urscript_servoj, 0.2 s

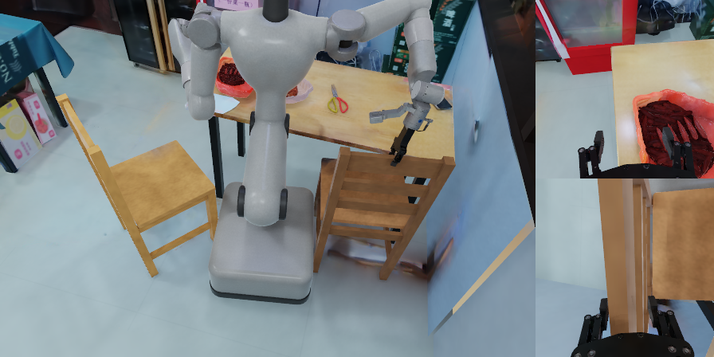R joints 100 52 108 -120 2 -13 -55, -159 -452 134, -18 19 -97, 98 0 -18, 47. L joints 2 10 -25 -115 23 53 -59, 457 333 173, 77 -21 -60, -24 -97 3, 71. Camera -1170 -72 1073, 67 4 -74, 10 -99 3
servoj([1.7370, 0.9150, 1.8889, -2.1000, 0.0350, -0.2336, -0.9663]) # right
rq_move(86) # right
servoj([0.0402, 0.1700, -0.4378, -2.0022, 0.4012, 0.9319, -1.0323]) # left
rq_move(0) # left

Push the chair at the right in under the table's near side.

servoj([1.7350, 0.9225, 1.8922, -2.0966, 0.0345, -0.2288, -0.9655]) # right
rq_move(92) # right
